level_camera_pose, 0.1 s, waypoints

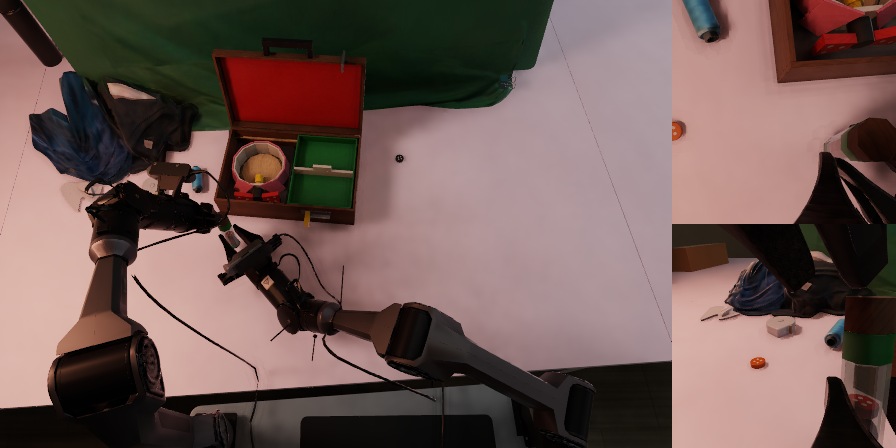R -235 840 361, -66 6 75, 75 8 66, 28. L -268 765 367, 26 90 35, 96 -20 -20, 38. Camera 903, -2 91 42, 100 2 0
R441710340434506575575508566028 L433691342526590535596480480038

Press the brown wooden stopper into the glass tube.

R444704339434508575575508566021 L427680345517589542599483498039
